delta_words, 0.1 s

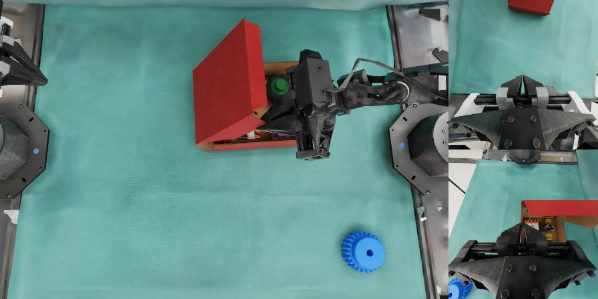R 84 514 157, -76 64 -5, -7 1 100, 2. L -333 534 249, 55 83 -6, 12 -15 -98, 0. Camera 680, 2 98 21, 100 -2 0

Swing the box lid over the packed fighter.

R right 1 down 1 away 3 tipaway 3 ccw 4 close 2 L right 0 tipaway 0
